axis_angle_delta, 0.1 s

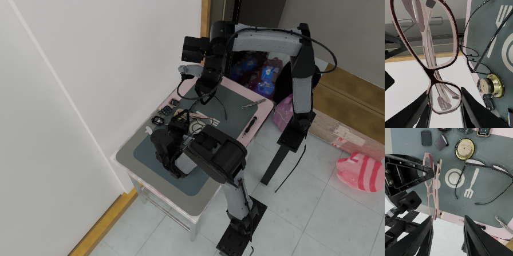R 314 -24 192, 1 21 -98, 20 -96 -20, 43. L 356 37 117, 22 -97 -7, 5 8 -100, 40. Camera 26 499 970, 28 -43 -86, -83 -55 0

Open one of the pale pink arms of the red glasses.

right position: -0.5 0.7 -1.1; rotation: 0.36 0.89 0.27 1.9; gripper: 4.3
left position: 0.4 0.0 0.5; rotation: 0.02 -1.00 0.00 1.6; gripper: 3.3
